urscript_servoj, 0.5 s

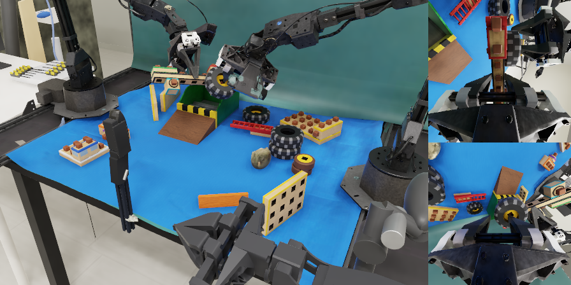R joints 3 -6 28 -34 37 -85, 51 -48 185, 31 57 -76, -42 80 43, 42. L joints 21 -6 32 -58 45 -3, 22 60 190, -39 -66 -64, -32 -56 76, 31. Camera -777 -448 546, 75 42 -51, 49 -87 0
servoj([0.0569, -0.1046, 0.4850, -0.5880, 0.6510, -1.4915]) # right
rq_move(77) # right
servoj([0.3581, -0.1090, 0.5585, -1.0088, 0.7785, -0.0549]) # left
rq_move(124) # left

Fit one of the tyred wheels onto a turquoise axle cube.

servoj([0.0891, -0.1777, 0.4853, -0.5533, 0.7320, -1.5201]) # right
rq_move(73) # right
servoj([0.3581, -0.1099, 0.5547, -1.0085, 0.7778, -0.0546]) # left
rq_move(255) # left
